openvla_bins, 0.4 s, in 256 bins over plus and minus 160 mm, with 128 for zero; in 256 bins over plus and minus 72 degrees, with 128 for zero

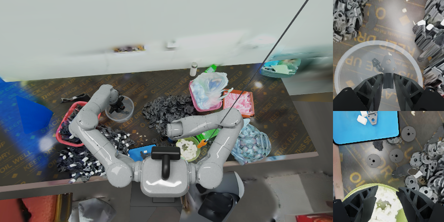R 39 220 1272, -8 44 90, -8 -90 43, 36. L -344 -5 1353, 6 43 90, -54 78 -33, 15. Camera 1358, 2 -46 -89

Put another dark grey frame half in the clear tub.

57 178 136 123 142 169 119 111 145 193 127 128 127 0
